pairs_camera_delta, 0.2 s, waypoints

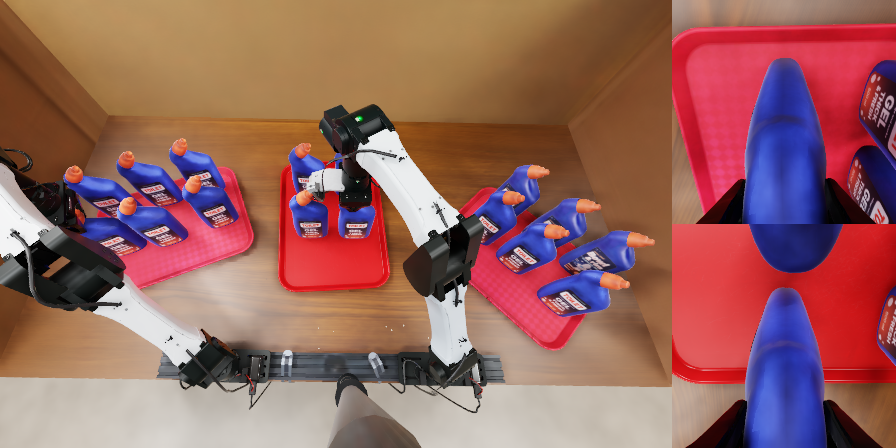R 39 -52 715, -1 43 90, -3 -90 43, 37. L -579 -2 684, -3 39 92, -37 -86 35, 37. Camera 811, 1 -42 -91

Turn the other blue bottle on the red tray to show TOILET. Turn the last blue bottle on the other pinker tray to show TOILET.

R: position x=-3 y=+3 z=+0 rotation rx=+0.0 ry=-0.4 rz=-1.0 grip=+17 | L: position x=-2 y=-1 z=+2 rotation rx=-0.1 ry=-0.3 rz=+0.1 grip=+17
